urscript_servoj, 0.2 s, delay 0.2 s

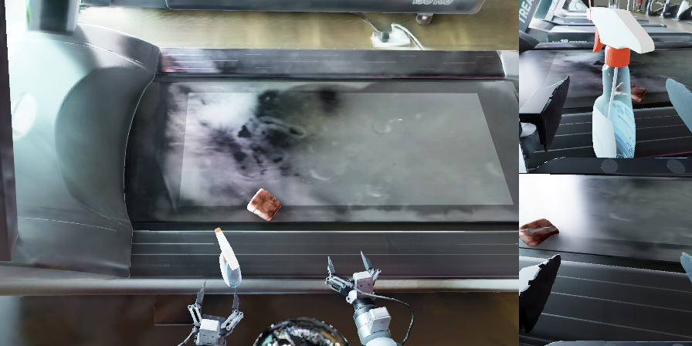R joints -99 72 31 129 15 -13 1, 413 -210 131, 95 15 -28, 15 -99 -2, 92. L joints 118 -73 -16 -135 3 -15 -14, 314 133 202, 99 -15 -6, -15 -99 0, 78. Camera 50 56 1280, 48 -2 -88, -1 -100 2
servoj([-1.7197, 1.2647, 0.5371, 2.2472, 0.2554, -0.2273, 0.0161]) # right
rq_move(0) # right
servoj([2.0669, -1.2803, -0.2784, -2.3529, 0.0534, -0.2597, -0.2392]) # left
rq_move(38) # left

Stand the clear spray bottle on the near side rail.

servoj([1.8717, -1.2694, -0.2389, -2.3138, 0.0078, -0.1277, -0.2512]) # left
rq_move(75) # left
